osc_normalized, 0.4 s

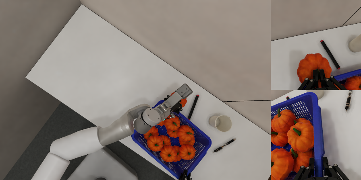R 462 -223 92, 77 22 -60, -2 -93 -37, 17. L 703 47 190, 60 -28 -75, -19 -96 21, 4. Camera 566 191 1012, 6 5 -100, 63 -78 0

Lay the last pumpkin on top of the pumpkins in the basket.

[0.000, 0.000, 0.000, 0.000, 0.000, 0.000, 1.00, -0.226, -0.007, 0.053, -0.002, -0.005, -0.058, 1.00]
